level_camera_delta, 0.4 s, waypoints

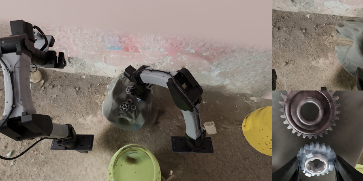R 35 867 431, 1 100 -2, 85 -2 -52, 44. L -362 579 459, 2 89 46, 100 -1 -2, 98. Camera 886, 1 87 49, 100 -1 0

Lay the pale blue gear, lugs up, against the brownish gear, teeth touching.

R496500501502498502486 L500500500
